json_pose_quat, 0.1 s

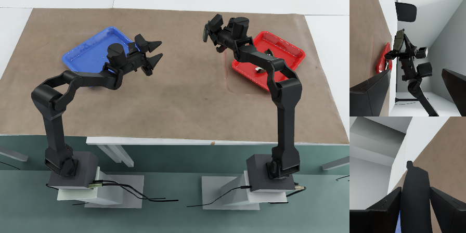R 614 -156 156, 75 62 -22, 5 -38 -92, 30. L 451 58 193, 56 -83 1, 0 1 100, 64. Camera -158 -8 835, 43 0 -90, 1 -100 1
{"right": {"position": [0.614, -0.156, 0.156], "rotation": [0.513, -0.751, 0.212, -0.358], "gripper": 0.030}, "left": {"position": [0.451, 0.058, 0.193], "rotation": [0.678, 0.674, 0.208, 0.207], "gripper": 0.064}}

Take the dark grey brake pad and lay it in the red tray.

{"right": {"position": [0.641, -0.217, 0.138], "rotation": [0.419, -0.792, 0.192, -0.400], "gripper": 0.010}, "left": {"rotation": [0.678, 0.674, 0.209, 0.206]}}
